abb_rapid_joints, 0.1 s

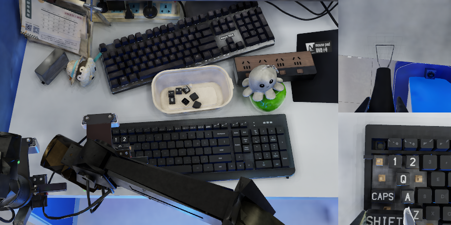R joints 65 143 132 -64 26 59, 288 156 52, 45 1 -89, 5 -100 1, 35. L joints -1 63 43 -57 -2 -5, 205 302 85, 18 2 -98, 7 -100 -1, 24. Camera 4 4 878, 43 3 -90, 0 -100 -3
T_ROB_R: MoveAbsJ [65.2,143.4,131.8,-63.9,25.7,59.1], vmax, fine, tool0;
T_ROB_R: g_MoveTo 34.5;
T_ROB_L: MoveAbsJ [-1.1,63.0,43.4,-57.1,-1.7,-4.8], vmax, fine, tool0;
T_ROB_L: g_MoveTo 23.8;

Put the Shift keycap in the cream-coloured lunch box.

T_ROB_R: MoveAbsJ [64.9,142.9,131.5,-64.2,25.5,58.8], vmax, fine, tool0;
T_ROB_R: g_MoveTo 30.0;
T_ROB_L: g_MoveTo 0.0;
